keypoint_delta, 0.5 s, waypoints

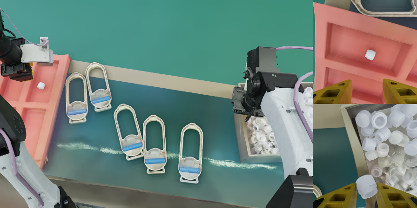R 257 704 278, 15 97 20, 97 -10 -21, 21. L -376 688 392, 5 99 10, 19 9 -98, 33. Camera 823, 0 93 38, 100 0 0

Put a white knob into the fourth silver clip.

R379495464482504438475508447 L500500500501500496499500505
